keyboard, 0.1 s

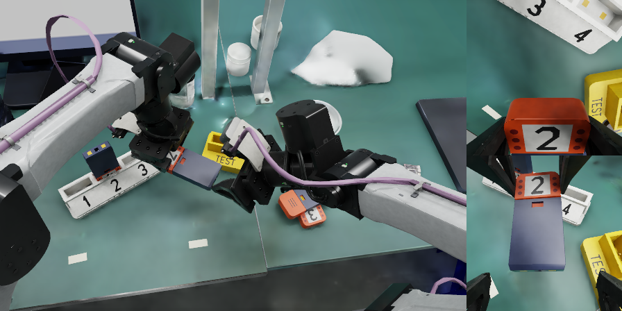R 36 555 300, -72 63 29, 40 3 92, 78. L -74 578 339, 10 99 2, 39 -5 92, 53. Camera 707, 7 86 51, 100 -8 0

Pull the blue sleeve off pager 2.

R> a2 f3 s3 q1 L> x41
